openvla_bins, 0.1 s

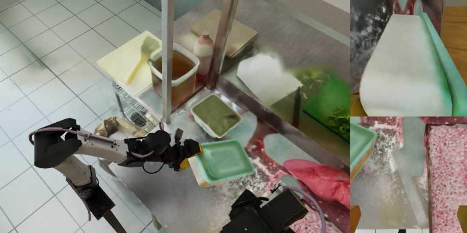R 227 255 716, 36 18 91, 70 60 -40, 94. L 71 143 1011, 90 12 42, 41 -58 -70, 75. Camera 1056, 0 -55 -84

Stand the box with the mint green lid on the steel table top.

128 128 128 128 128 128 255 133 130 132 128 128 126 94
